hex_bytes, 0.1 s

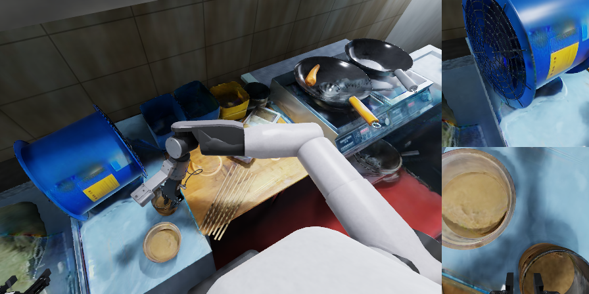R -176 678 253, -27 91 -31, -76 0 65, 21. L -449 562 30, -10 61 79, 99 -3 15, 70. Camera 746, 0 81 59, 100 0 0

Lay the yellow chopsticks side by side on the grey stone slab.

8247EB750807802806AF7800800800800800800000
